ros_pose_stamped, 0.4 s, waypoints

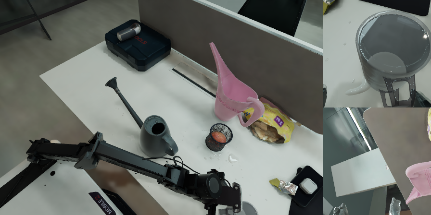R 335 -437 209, 98 4 18, 15 44 -89, 41. L 333 -324 67, 38 -70 -60, -88 -47 -1, 87. Camera 134 -194 732, 43 36 -83, 66 -75 1
right_pose: {position: {x: 0.3348, y: -0.4365, z: 0.2088}, orientation: {x: -0.351, y: 0.535, z: -0.396, w: 0.658}}
right_gripper: {position: 0.0407}
left_pose: {position: {x: 0.3327, y: -0.3243, z: 0.0675}, orientation: {x: 0.767, y: -0.461, z: 0.385, w: 0.225}}
left_gripper: {position: 0.0867}

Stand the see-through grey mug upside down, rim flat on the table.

right_pose: {position: {x: 0.3348, y: -0.4367, z: 0.2088}, orientation: {x: -0.351, y: 0.534, z: -0.397, w: 0.659}}
right_gripper: {position: 0.0401}
left_pose: {position: {x: 0.3200, y: -0.3155, z: 0.1097}, orientation: {x: 0.753, y: -0.462, z: 0.399, w: 0.247}}
left_gripper: {position: 0.0878}
